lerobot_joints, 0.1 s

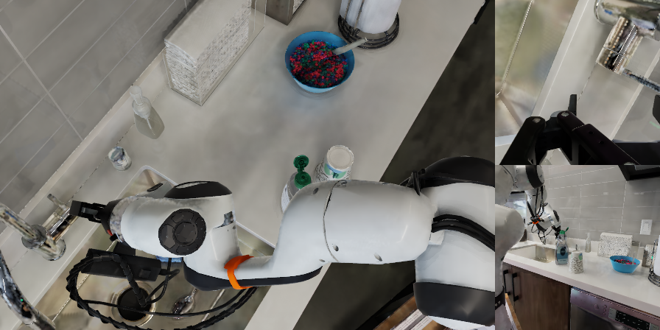R joints 52 38 -12 -89 -28 168 114, 628 579 142, 61 31 -72, 46 60 65, 75. Camera 219 508 1062, 31 -23 -92, -60 -80 0
{"j1.pos": 52.5, "j2.pos": 38.5, "j3.pos": -12.4, "j4.pos": -89.1, "j5.pos": -27.6, "j6.pos": 167.7, "j7.pos": 114.3, "grip.pos": 86}

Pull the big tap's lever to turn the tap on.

{"j1.pos": 47.0, "j2.pos": 47.4, "j3.pos": -7.2, "j4.pos": -73.7, "j5.pos": -24.1, "j6.pos": 164.8, "j7.pos": 107.7, "grip.pos": 86}
